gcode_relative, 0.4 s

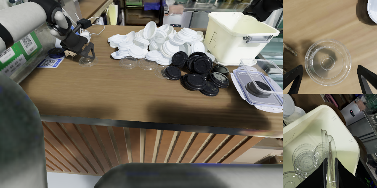R 706 -363 205, 85 16 -50, 49 -59 64, 10. L 632 315 46, 45 -19 -87, -47 -88 -5, 82. Base. Camera 64 62 373, 70 0 -72, 1 -100 1

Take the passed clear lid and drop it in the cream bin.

T1 G91 G1 X-0.4 Y-1.2 Z-1.0 A0.2 B0.3 C-0.3 S9.5
T2 G91 G1 X0.1 Y-1.1 Z-3.4 A-0.2 B0.2 C0.1 S82.9
